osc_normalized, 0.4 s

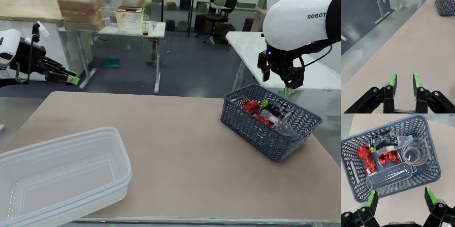R 448 -336 249, 12 -34 -93, -93 -35 1, 87. L 502 336 220, 42 -68 -60, -85 -52 0, 34. Camera -88 35 552, 78 -5 -62, -2 -100 6

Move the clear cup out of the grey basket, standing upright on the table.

[0.016, -0.032, 0.005, -0.005, -0.009, -0.035, -1.00, 0.000, 0.000, 0.000, 0.000, 0.000, 0.000, 0.22]
